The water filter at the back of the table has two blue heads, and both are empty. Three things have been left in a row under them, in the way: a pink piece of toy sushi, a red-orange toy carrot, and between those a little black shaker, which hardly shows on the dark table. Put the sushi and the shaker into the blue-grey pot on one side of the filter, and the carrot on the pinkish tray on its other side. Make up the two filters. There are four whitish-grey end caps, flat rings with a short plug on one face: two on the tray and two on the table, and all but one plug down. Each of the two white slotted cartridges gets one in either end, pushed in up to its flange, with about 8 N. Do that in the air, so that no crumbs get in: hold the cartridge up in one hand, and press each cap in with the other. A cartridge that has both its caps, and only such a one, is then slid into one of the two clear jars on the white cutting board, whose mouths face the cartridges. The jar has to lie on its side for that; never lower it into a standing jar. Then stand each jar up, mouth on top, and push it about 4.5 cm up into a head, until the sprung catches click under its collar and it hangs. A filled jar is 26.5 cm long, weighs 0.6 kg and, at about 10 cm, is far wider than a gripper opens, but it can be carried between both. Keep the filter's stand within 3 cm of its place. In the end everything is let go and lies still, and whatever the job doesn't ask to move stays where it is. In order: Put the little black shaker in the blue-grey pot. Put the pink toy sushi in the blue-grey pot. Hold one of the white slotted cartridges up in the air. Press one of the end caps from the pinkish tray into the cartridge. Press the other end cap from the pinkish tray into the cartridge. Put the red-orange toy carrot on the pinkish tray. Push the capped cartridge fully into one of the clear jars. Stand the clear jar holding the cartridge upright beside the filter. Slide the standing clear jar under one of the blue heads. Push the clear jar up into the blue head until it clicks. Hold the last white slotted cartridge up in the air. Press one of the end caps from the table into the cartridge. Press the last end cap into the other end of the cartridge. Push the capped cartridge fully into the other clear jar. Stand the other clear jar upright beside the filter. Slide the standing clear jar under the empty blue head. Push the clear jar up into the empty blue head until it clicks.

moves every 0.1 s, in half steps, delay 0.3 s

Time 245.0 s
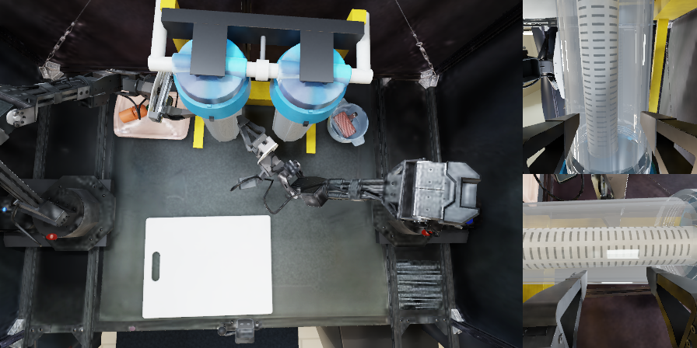C581 R490670309432496573501400495062 L468668319598500480480499402061

R502466513503504508500 L510498476500508500500
R503470512502502506500 L511496478502508499500
R503474512 L512496475502508499500
R502476511 L512496475502508499500
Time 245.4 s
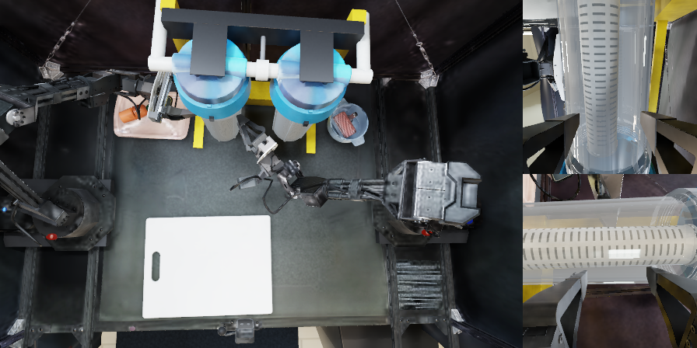C581 R490669309432495573502400495062 L468668319598501480480499402061

R505480511 L514496474502508499500
R505480511 L513496477501508497500
R503480512 L512496475502508499500
R503480512 L513496477502508499500
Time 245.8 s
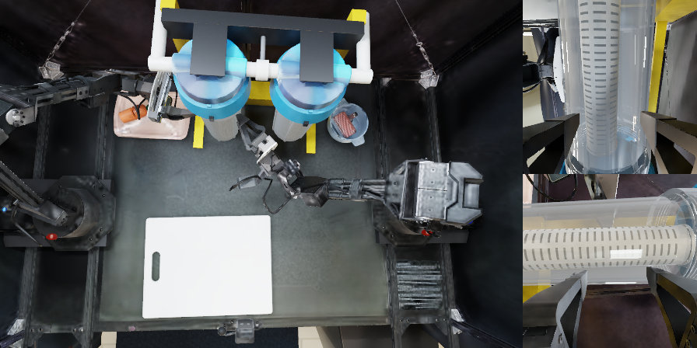C581 R490668309432495573502400495062 L468668319598501480480499402061

R505480511 L513496477501508497500
R503480512 L512496475499508498500
R503482512 L513496477502508499500
R505480511 L513496477502508499500
R503480512 L513496477502508499500
R503480512 L513496477502508499500
R505482511 L513496477502508499500
R503480512 L513496477501508497500
R503482512 L513496477502508499500
R501478509504502502500 L518502466499510498500
R496474505504500502500 L524508454496514498500
R493476505504498499500 L529508446495516496500
R490472500506496501500 L534504436495520493500
R490460500506496501500 L535482437498520494500
R492444503506498501500 L534458440501520494500
R495442503 L535454442502520496500
R495446503 L536458443503518498500
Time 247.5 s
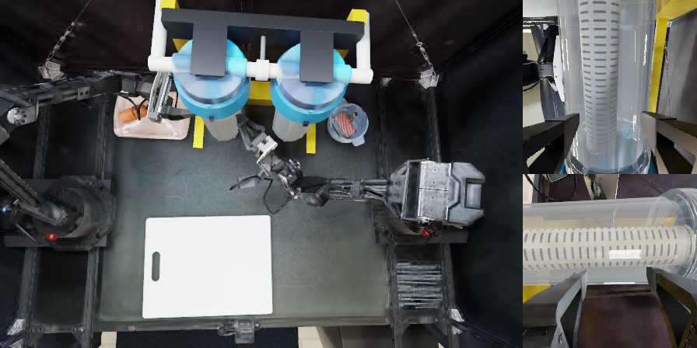C581 R489667309432495573501400494062 L468668319598498480480499402061

R496454505 L538464445503518498500
R496456505 L538466445503518498500
R492452503505498504500 L543466439502522496500
R488448501508496504500 L547462431503524493500
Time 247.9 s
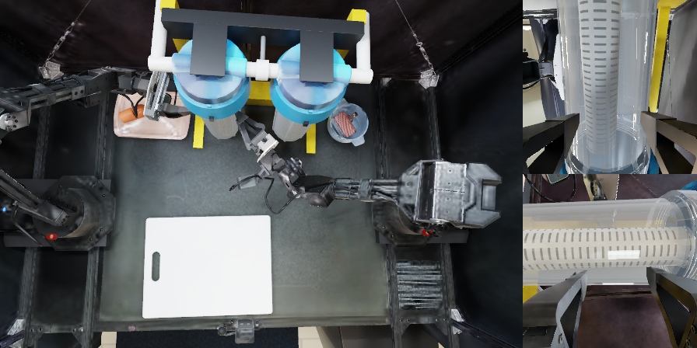C581 R489661308431495572500400493062 L468662319598497480480500402062

R487446499509496506500 L547460431503522493500
R487442499509496506500 L547454431504522492500
R487442499509496506500 L546454432504522492500
R487442499509496506500 L547456434503522493500
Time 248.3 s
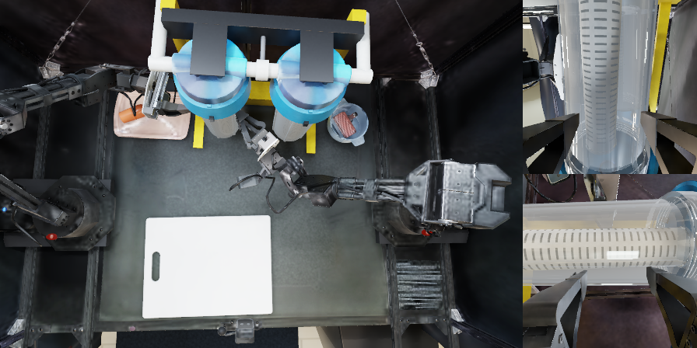C581 R489658309431495572500400493062 L468659319598497480480499402062

R489446498508496504500 L547460434503522493500
R488446496508496504500 L547460434501522494500
R488446496508496504500 L547460434501520494500
R488446496508498504500 L547460434501520494500
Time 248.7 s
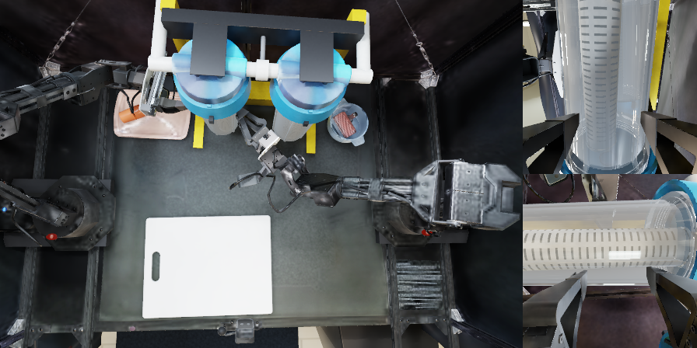C581 R489653309431493572501400491062 L468654319598495480480500402062

R489452498508498504500 L547466434501520494500
R488450496508496504500 L547462434503520493500
R489444498509496506500 L546456437502520492500
R488440496511496505500 L546450437503520491500
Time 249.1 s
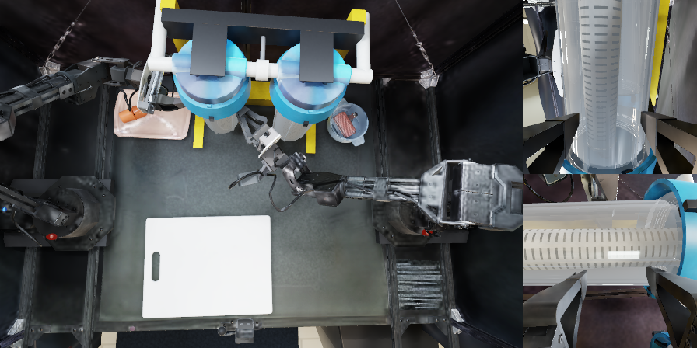C581 R489651309431493572501400491062 L468651319598495481481499402062

R488440496512496507500 L546452437503520491500
R488444496510498508500 L546454437505520489500
R488444496511498509500 L546454437507520488500
R488444496511498509500 L546456437507520488500
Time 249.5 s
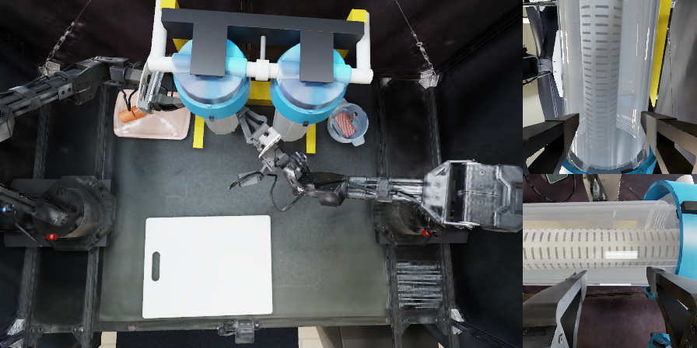C581 R489650309430495571500400492062 L468651319598496481480497402062

R489444498511498509500 L546456437507520488500
R489444498511498509500 L546454437507520488500
R491468501508500504500 L542474442504518492500
R492488503504500502500 L540490446502518496500
R493496505503500501500 L539496447501518497500
R497506507502502499500 L534504450502516499500
R498516508499502498500 L532512451501516502500
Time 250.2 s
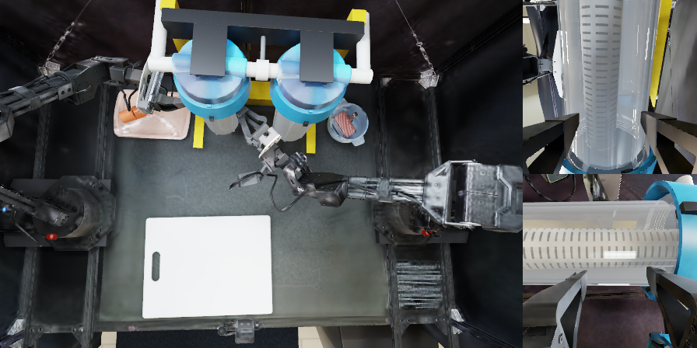C581 R489650309431495572499400492062 L468651319598496481480497402062

R498516508 L530514452501516502500
R501518509496504498500 L526512460501514502500
R503518512496504498500 L522514465499512503500
R505520514496506498500 L520514469499510503500
R506522513495506496500 L516514474499508503500
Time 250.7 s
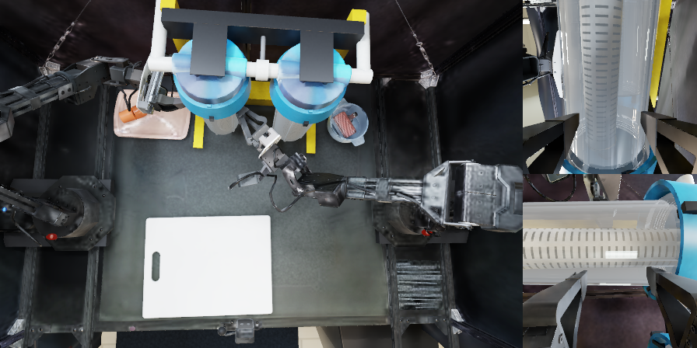C581 R489651309431495572500400492062 L468651319598496480480498402062

R507522514495506496500 L514514478499508503500
R507522514495506496500 L510514483499506503500
R507520514497504495500 L509514484
R505518511 L509514484
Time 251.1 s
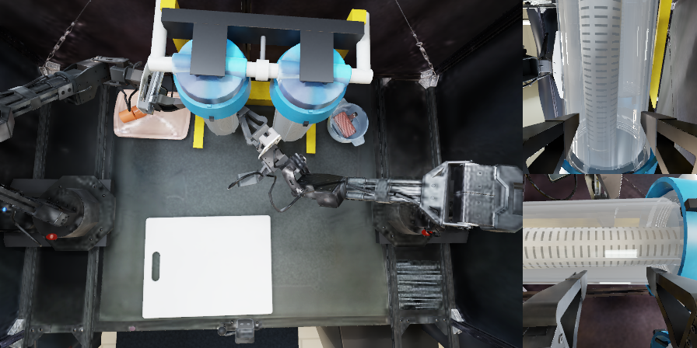C581 R490651309432496573500400494062 L468651319598497480480498402062

R505518511 L510512486
R505516511 L510512486
R505518511 L510512486
R506516513 L510512486
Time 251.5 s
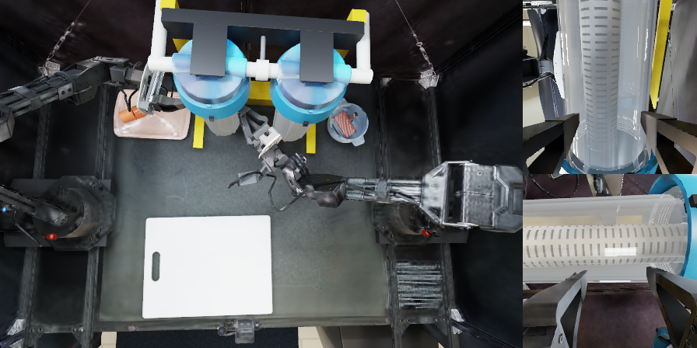C581 R490652309433496574500400495062 L468651319598497480480498402062

R505516511 L508512487
R505516511 L510512486
R505516511 L510514486
R505516511 L510514486
R505516511 L508512487
R505516511 L510512486
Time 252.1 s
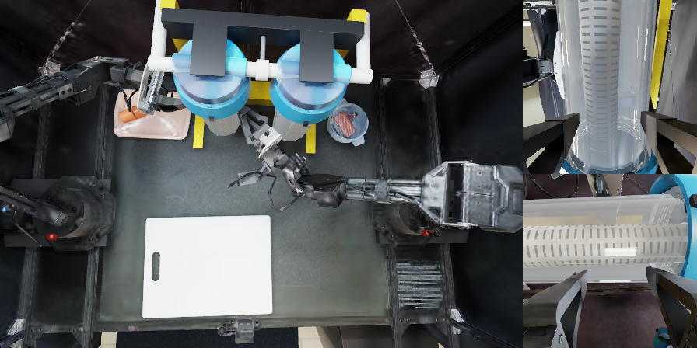C581 R490652309433496574500400495062 L468651319598497480480499402062

R505516511 L510512486
R505516511 L510512486
R507516507499504498500 L503514491
R511516502498504501500 L500514493501504504500
R517520486495504503500 L487514499
R525522469496504505500 L477516506503500505500
R529530446 L459518518
R527534430 L447522525502496503500
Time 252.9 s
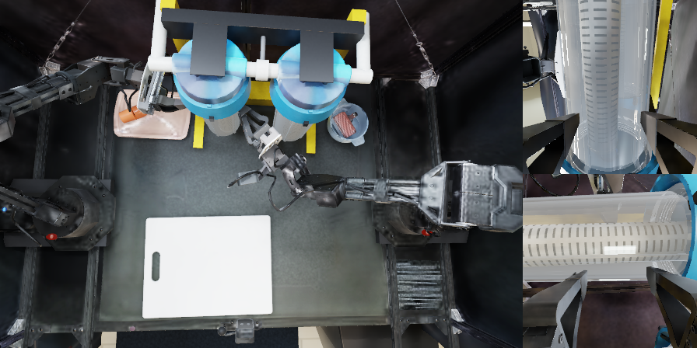C581 R492653310435496576501400496062 L468652318598498478478499402062

R518528442 L450520530499494503500
R517524457 L448520533499490503500
R515522468 L447522532498490501500
R513522469 L447524532497490499500
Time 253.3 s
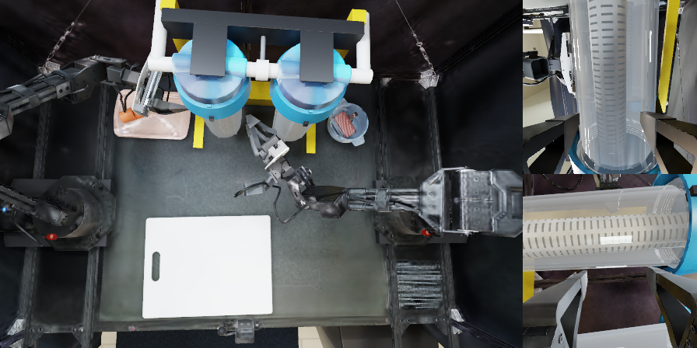C581 R496657302436496576503400497062 L464654317597500475475501403061

R510518469 L451520531497490499500
R509516474 L459516528497490499500
R505514479 L462514526498490501500
R503512483 L464514525497490502500
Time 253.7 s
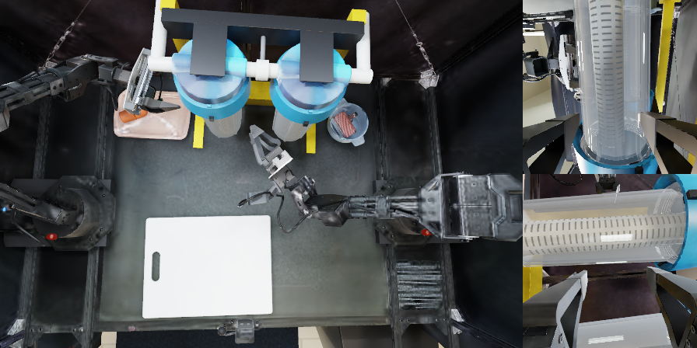C581 R498659298436496577503400497062 L458657319597500475475502403061

R504510485 L464514525496490501500
R504512485 L464516525497490499500
R503510483 L465514524497490499500
R503508486 L471512525497490499500
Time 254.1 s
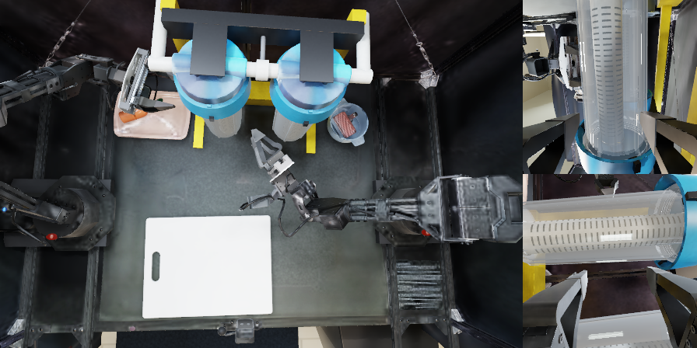C581 R499660297436496577503400497062 L455658319597501475475502403061

R502508489 L475510524497490499500
R501510487 L479508522498490501500
R502508489 L480506521498492501500
R500508490 L479506522497490499500
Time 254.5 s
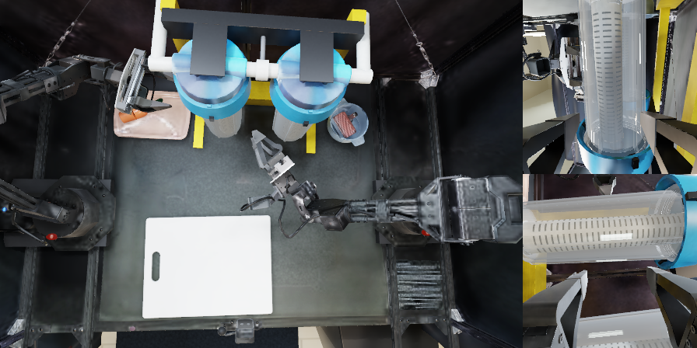C581 R499660297436496577503400497062 L453659320597500475475502403061

R501504494 L480504524497490499500
L484504519497492499500
L492504510
L498502504
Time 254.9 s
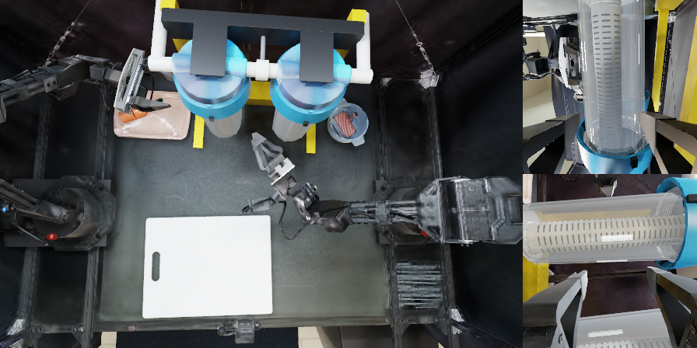C581 R499661295435496576502400497062 L452660321597501477477501403061

hold
hold
hold
hold
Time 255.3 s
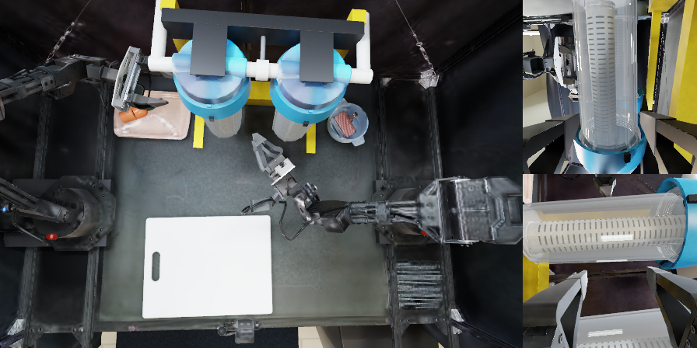C581 R499661295435496576502400497062 L451660323598500479479501402061

hold
hold
hold
hold
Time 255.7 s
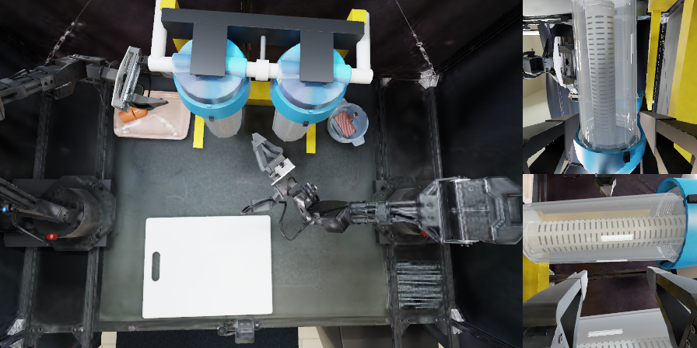C581 R499661295435496576502400497062 L451660323598500479479501402061

hold
hold
hold
hold
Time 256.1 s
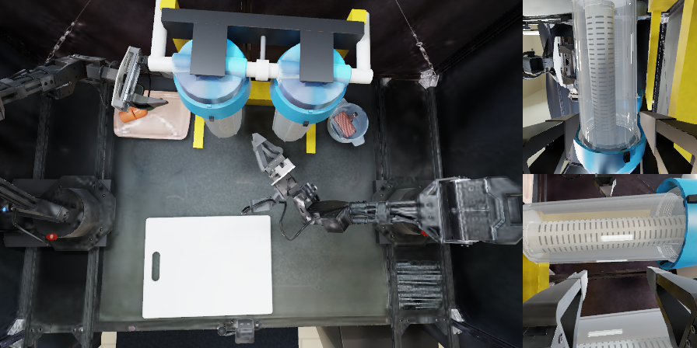C581 R499661295435496576502400497062 L451660323598500479479501402061

hold
hold
hold
hold
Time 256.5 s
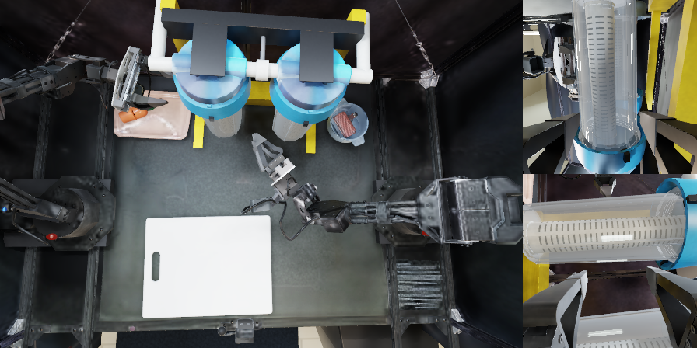C581 R499661295435496576502400497062 L451660323598500479479501402061

done
